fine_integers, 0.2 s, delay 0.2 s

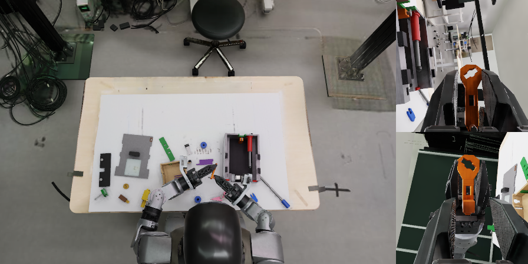R 209 -36 151, 66 74 10, 13 1 -99, 30. L 250 -25 160, 48 -88 3, -13 -4 99, 21. Camera 65 38 1115, 31 -1 -95, -1 -100 1
20949,-3600,15116,-14305,4774,-6606,3044,24957,-2502,15978,15422,2798,5042,2054

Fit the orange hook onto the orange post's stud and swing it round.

20860,-2832,15872,-14007,4556,-6445,0,24962,-2499,15930,15419,2784,5051,0
